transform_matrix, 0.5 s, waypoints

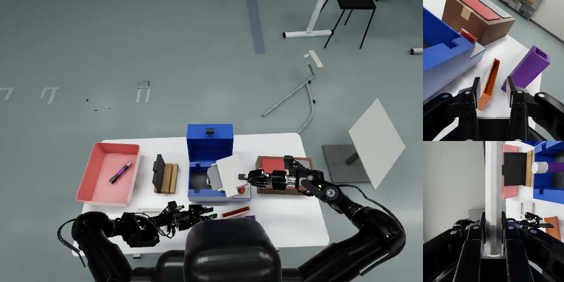R 354 -117 289, 20 95 -25, -6 -24 -97, 19. L 264 1 110, 27 -92 -30, -80 -38 46, 37. Camera 32 2 1157, 49 -1 -87, -3 -100 -1
right matrix: 0.978 -0.062 0.201 0.354 -0.210 -0.239 0.948 -0.117 -0.010 -0.969 -0.247 0.289; gripper: 0.019
left matrix: 0.533 -0.804 0.265 0.264 -0.122 -0.383 -0.916 0.001 0.837 0.455 -0.302 0.110; gripper: 0.037

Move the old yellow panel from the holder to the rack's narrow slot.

right matrix: 0.977 -0.064 0.202 0.354 -0.212 -0.234 0.949 -0.118 -0.013 -0.970 -0.242 0.289; gripper: 0.001
left matrix: 0.793 -0.432 0.429 0.283 0.331 -0.284 -0.900 0.025 0.511 0.856 -0.082 0.184; gripper: 0.034
